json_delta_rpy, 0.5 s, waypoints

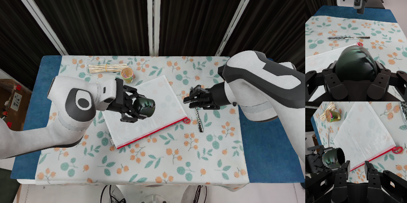R 479 -103 186, 5 68 -73, -24 -70 -67, 30. L 474 73 139, 4 -80 -60, -100 -7 3, 68. Camera 200 31 873, 38 1 -93, 2 -100 0

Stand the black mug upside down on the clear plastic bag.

{"right": {"position": {"x": 12.5, "y": -39.5, "z": -16.4}, "rotation": {"roll": -36.0, "pitch": 3.2, "yaw": -10.3}}, "left": {"position": {"x": 33.9, "y": 11.9, "z": -36.3}, "rotation": {"roll": 38.3, "pitch": 0.9, "yaw": -0.4}, "grip": 0.33}}
